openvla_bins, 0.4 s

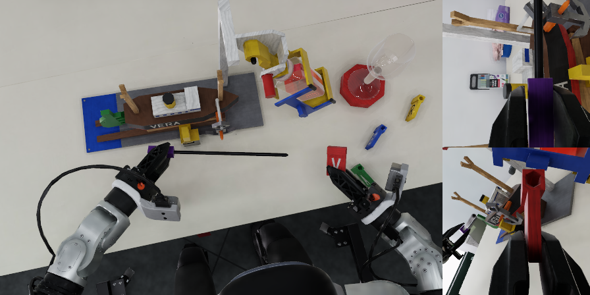R 199 40 724, -69 -69 21, 44 -18 88, 7. L -96 7 705, 57 -70 43, 3 54 84, 15. Camera 844, 0 -19 -98

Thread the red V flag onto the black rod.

107 130 120 140 95 123 0 128 128 128 128 128 128 0
